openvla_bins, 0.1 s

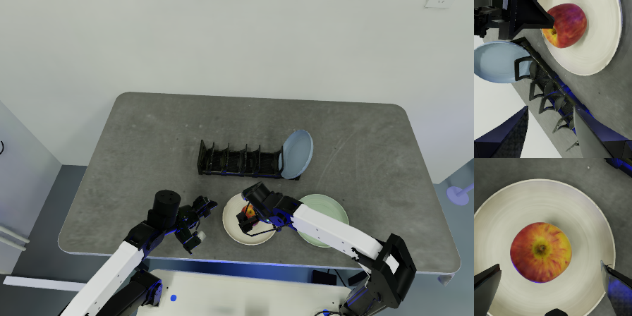R 66 179 913, -21 18 96, 87 -42 26, 87. L -81 149 843, 64 -11 76, -60 54 59, 39. Camera 959, 1 -55 -84

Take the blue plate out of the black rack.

136 119 128 135 140 142 243 128 128 128 128 128 128 117
